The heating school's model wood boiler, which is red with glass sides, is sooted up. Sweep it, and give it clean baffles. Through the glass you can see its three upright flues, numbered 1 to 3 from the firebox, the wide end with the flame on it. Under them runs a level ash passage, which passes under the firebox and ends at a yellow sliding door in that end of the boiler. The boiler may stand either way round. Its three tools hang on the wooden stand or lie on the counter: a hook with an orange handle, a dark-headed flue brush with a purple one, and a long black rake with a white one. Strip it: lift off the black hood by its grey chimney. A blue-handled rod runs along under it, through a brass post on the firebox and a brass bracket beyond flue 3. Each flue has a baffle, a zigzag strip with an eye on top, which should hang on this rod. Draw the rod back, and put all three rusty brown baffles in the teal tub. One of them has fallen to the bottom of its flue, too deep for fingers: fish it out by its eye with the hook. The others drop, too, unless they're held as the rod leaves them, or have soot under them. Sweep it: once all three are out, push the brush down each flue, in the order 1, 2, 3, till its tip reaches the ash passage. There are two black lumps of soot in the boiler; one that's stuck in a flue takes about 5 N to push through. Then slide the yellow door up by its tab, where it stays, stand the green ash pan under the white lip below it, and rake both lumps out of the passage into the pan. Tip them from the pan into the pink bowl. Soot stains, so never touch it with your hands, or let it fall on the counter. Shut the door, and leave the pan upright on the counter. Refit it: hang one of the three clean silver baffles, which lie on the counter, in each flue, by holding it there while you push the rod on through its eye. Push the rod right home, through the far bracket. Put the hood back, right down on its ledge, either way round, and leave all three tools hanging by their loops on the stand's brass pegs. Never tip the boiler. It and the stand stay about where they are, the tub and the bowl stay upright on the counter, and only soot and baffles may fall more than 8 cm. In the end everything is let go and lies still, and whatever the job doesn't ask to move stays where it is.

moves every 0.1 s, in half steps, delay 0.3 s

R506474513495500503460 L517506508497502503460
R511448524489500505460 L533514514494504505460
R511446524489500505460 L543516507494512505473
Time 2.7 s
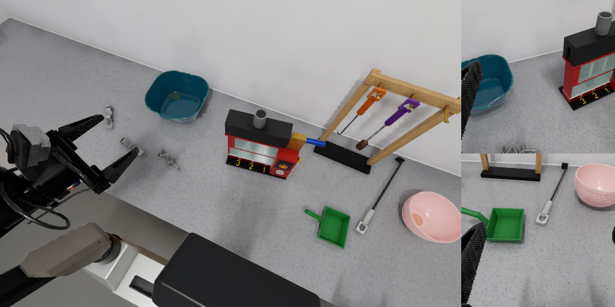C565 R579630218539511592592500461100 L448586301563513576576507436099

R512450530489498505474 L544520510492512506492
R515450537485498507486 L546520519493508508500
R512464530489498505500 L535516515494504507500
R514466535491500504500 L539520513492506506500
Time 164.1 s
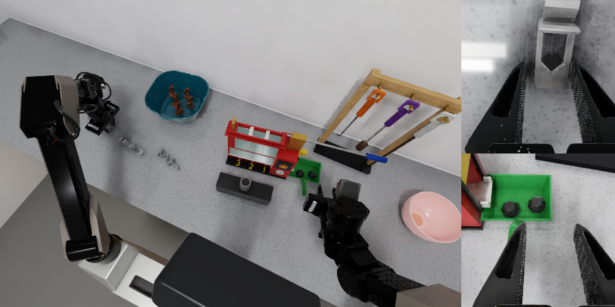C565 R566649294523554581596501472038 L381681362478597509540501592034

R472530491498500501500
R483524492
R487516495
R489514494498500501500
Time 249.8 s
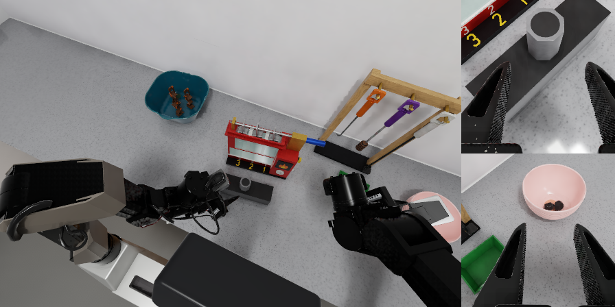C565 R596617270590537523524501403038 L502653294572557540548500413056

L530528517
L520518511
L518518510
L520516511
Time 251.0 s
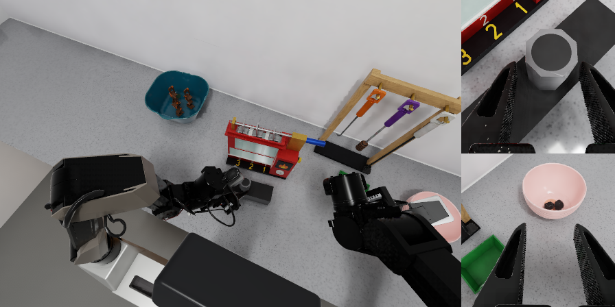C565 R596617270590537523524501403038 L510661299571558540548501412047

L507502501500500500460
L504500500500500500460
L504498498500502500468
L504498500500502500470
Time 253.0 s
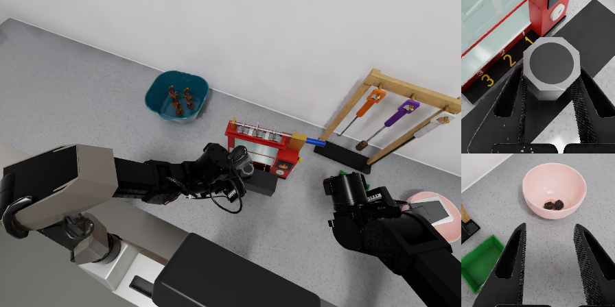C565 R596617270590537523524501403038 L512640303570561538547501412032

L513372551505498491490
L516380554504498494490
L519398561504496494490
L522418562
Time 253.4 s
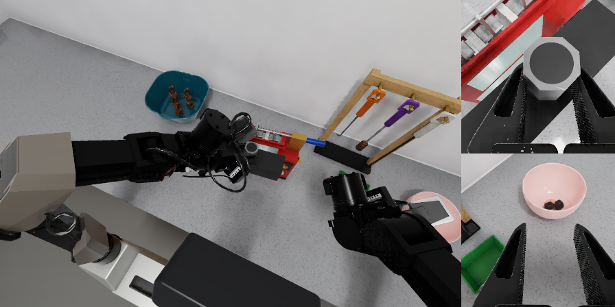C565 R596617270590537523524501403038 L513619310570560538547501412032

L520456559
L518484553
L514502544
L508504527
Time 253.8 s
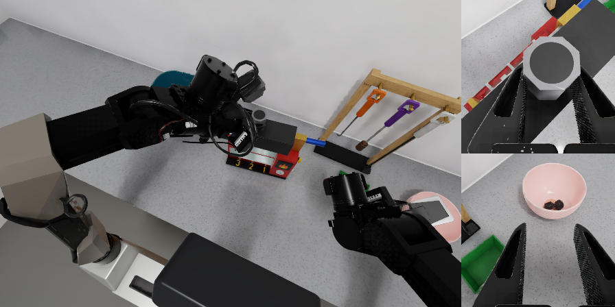C565 R596617270590537523524501403038 L516601319572557539547500412032

L507502521
L506502517
L506500517
L504500518
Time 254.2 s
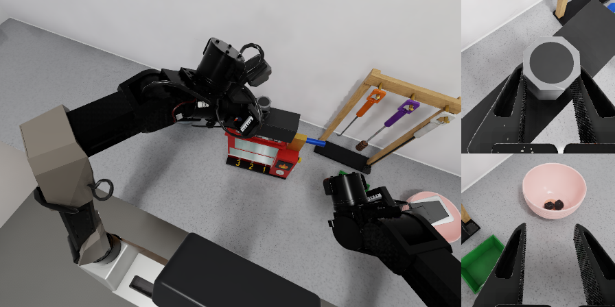C565 R596617270590537523524501403039 L519601326571558539548500412032

L506498517
L506498517
L505500515
L503496512
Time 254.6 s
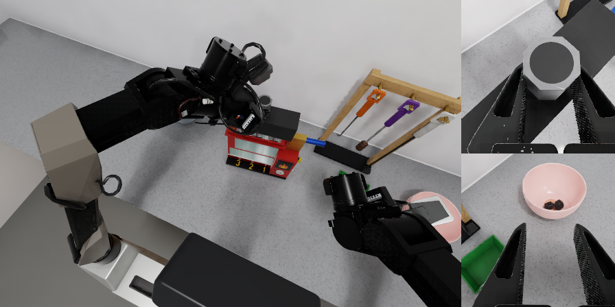C565 R596617270590537523524501403039 L519603329571559539548500412032

L501494506
L502490504
L501490502
L501490502
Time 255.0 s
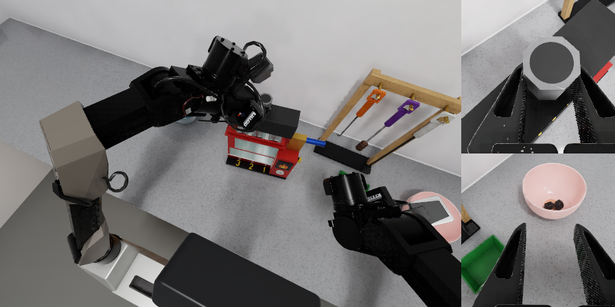C565 R596617270590537523524501403039 L520604331571559539548500412032

L501490502
L500492500
L498494501
L498496501
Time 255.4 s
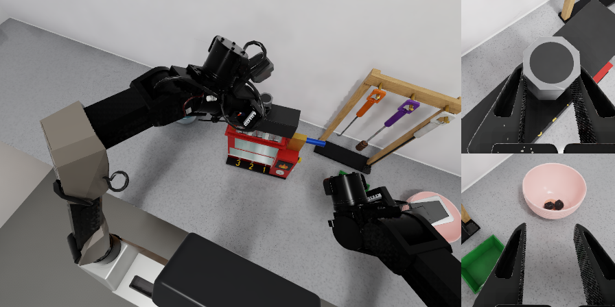C565 R596617270590537523524501403039 L520604331571558539548500412032

hold
hold
hold
L497512499499500503490
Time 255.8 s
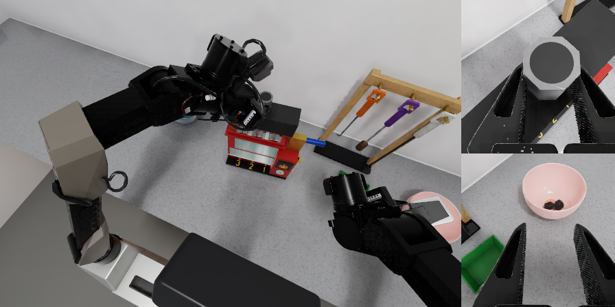C565 R596617270590537523524501403039 L520603331572557540548500412032

L497526497
L497536499
L497538499
L497530499
L497516499
L497512499
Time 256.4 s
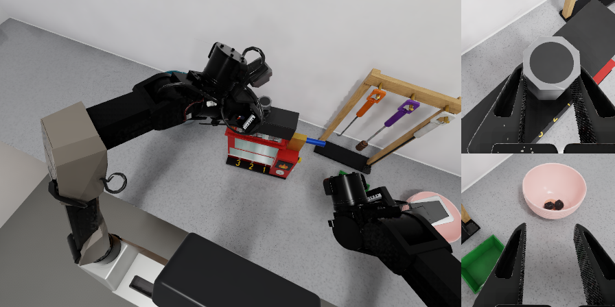C565 R596617270590537523524501403039 L520608331571558540548501412032

L498512501
L498516501
L498518501
L500518500
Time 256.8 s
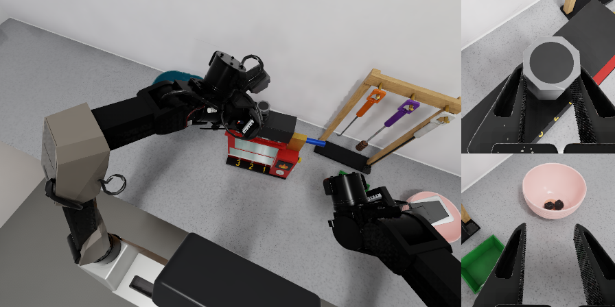C565 R596617270590537523524501403039 L520611331571558540548501412032

L499516498
L499510498
L500504500
hold
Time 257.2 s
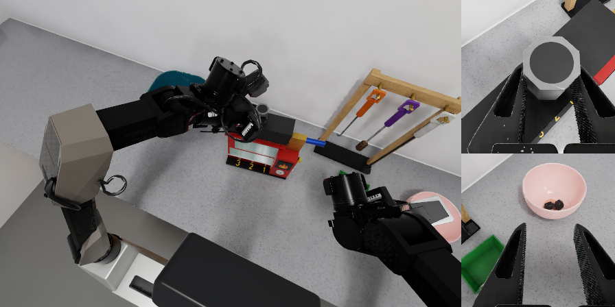C565 R596617270590537523524501403039 L520614331571558540548501412032

hold
L500500500
L500500500502498499490
L499508498
L499516498
L499514498
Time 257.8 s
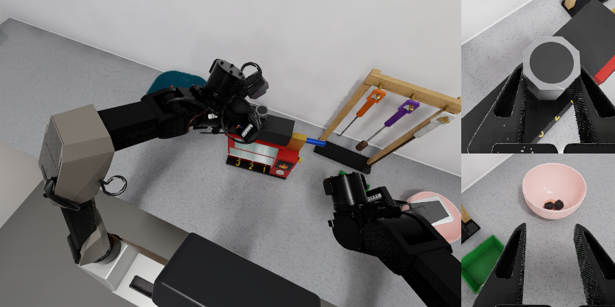C565 R596617270590537523524501403039 L520615331571558540548501413032

L499516498
L501516497
L501516497
L499510498
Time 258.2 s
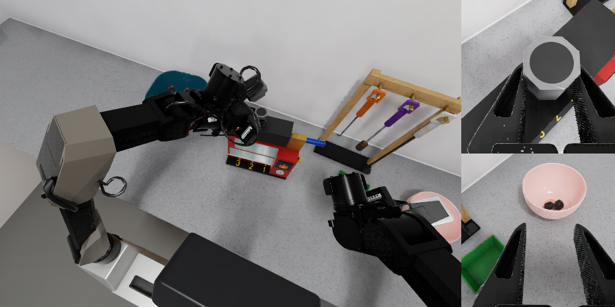C565 R596617270590537523524501403039 L520617331571558540549501413032

hold
hold
hold
hold
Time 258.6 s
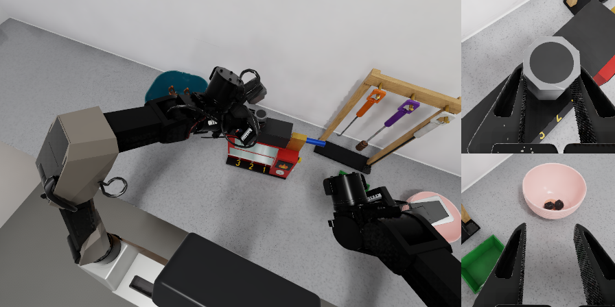C565 R596617270590537523524501403039 L520619331571557541549501413032

hold
L500502500499500503525
L500502500499500503525
L500502500498500501521
L500506500
L500506500
L500504500
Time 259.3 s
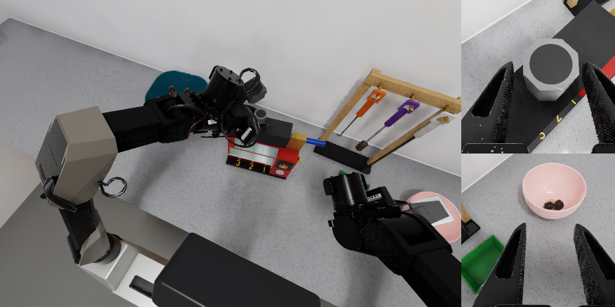C565 R596617270590537523524501403039 L520618331571557541549501413054

hold
L482480489
L463460477
L452446472
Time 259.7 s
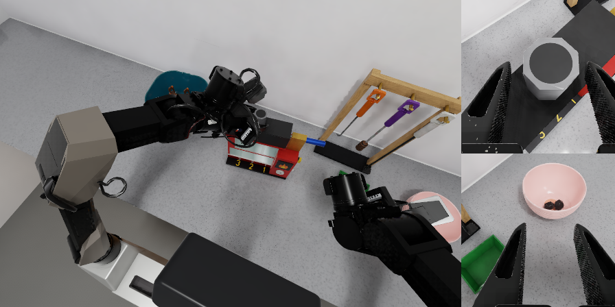C565 R596617270590537523524501403039 L519618331571558541549501413056

L450442472
L449456475
L452464476
L454474477
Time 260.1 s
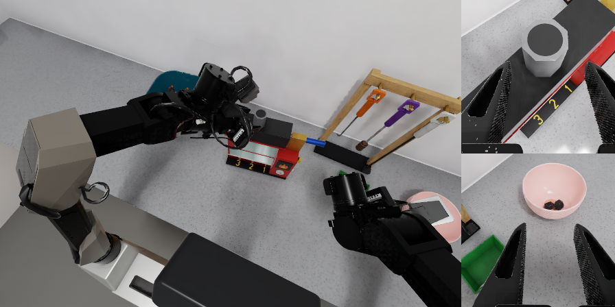C565 R596617270590537523524501403039 L514613327570559540549501413056

L460478481
L466482483
L478488490
L481490493
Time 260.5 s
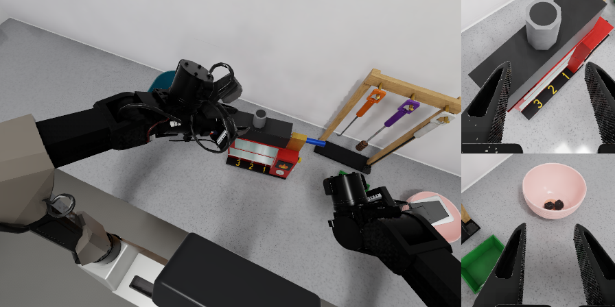C565 R596617270590537523524501403039 L506608322571558540549501413056

L481494493
L481496493
L483494492
L483494492
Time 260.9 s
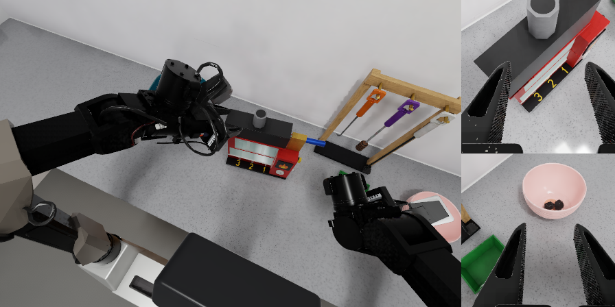C565 R596617270590537523524501403039 L502606320571558540549501413056

L483496492
L487496495
L490498498
L496500500
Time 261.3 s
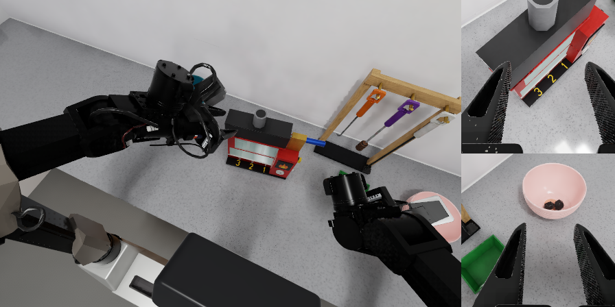C565 R596617270590537523524501403039 L499605319571558540549501413056

hold
hold
hold
hold
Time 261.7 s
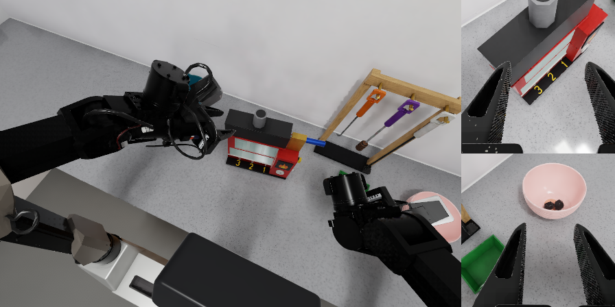C565 R596617270590537523524501403039 L498604318571558540549501413056

hold
hold
hold
hold
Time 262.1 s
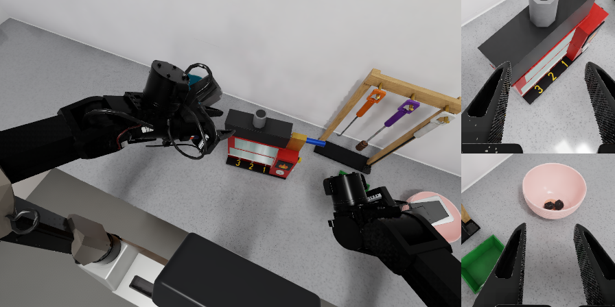C565 R596617270590537523524501403039 L498604318571558540549501413056

hold
hold
hold
hold
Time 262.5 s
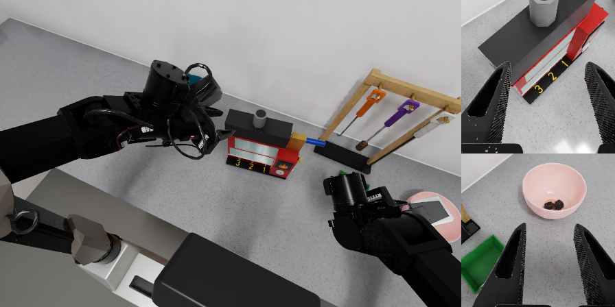C565 R596617270590537523524501403039 L498604318571558540549501413056

hold
hold
hold
hold
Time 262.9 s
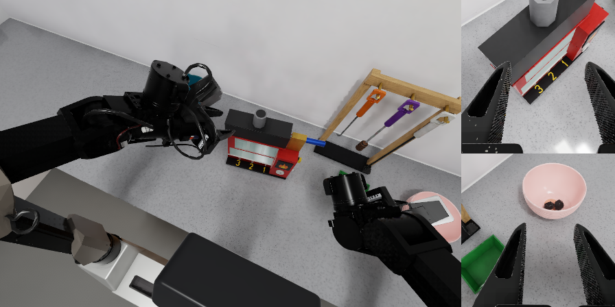C565 R596617270590537523524501403039 L498604318571558540549501413056

done
